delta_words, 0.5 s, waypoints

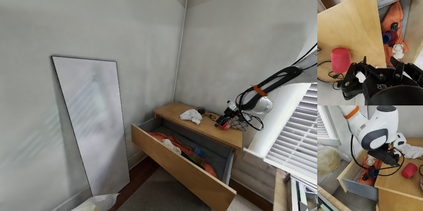R 492 389 661, -26 94 20, -85 -13 -51, 88. Camera 461, 3 36 93, 100 -8 0

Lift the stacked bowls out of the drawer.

R left 88 down 22 near 46 tipnear 14 ccw 9 tipright 1 open 1
